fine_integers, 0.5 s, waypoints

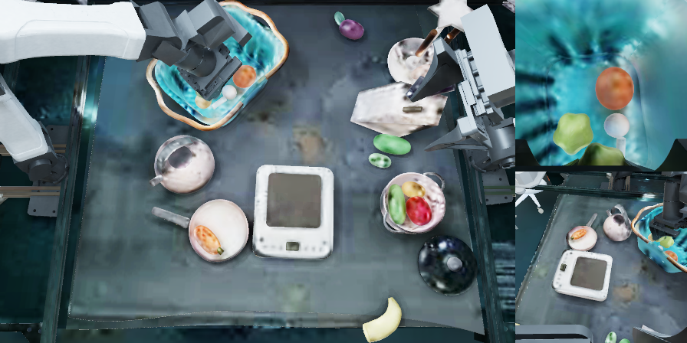R -27 -213 296, -9 73 -68, 99 11 -2, 74. L 160 128 57, 26 -30 -91, -76 -65 -1, 44. Camera -233 30 801, 27 -1 -96, -3 -100 0
-2748,-21333,29570,-16245,-18001,-6934,7400,15984,12755,5673,26480,-12296,5617,4354

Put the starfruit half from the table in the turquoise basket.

-2746,-21341,29566,-16248,-18007,-6931,7400,15984,12755,5673,26480,-12296,5617,6246
